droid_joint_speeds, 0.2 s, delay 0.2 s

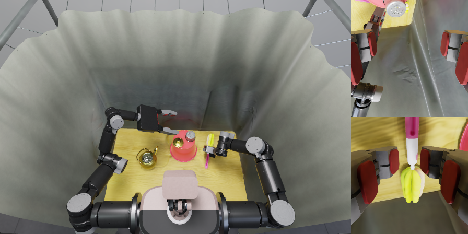R joints 1 95 -43 -59 87 45 -91, 501 -248 39, 42 -2 -91, 26 96 10, 40. L joints -150 -103 109 -79 -48 93 -137, 537 15 382, 21 -77 -60, 97 8 24, 106. Camera -108 10 1445, 55 0 -84, 0 -100 0

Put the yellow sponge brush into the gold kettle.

[-0.10, 0.01, 0.00, 0.14, -0.01, -0.03, -0.08, 0.65, 0.00, 0.00, 0.00, 0.00, 0.00, 0.00, 0.00, 0.00]
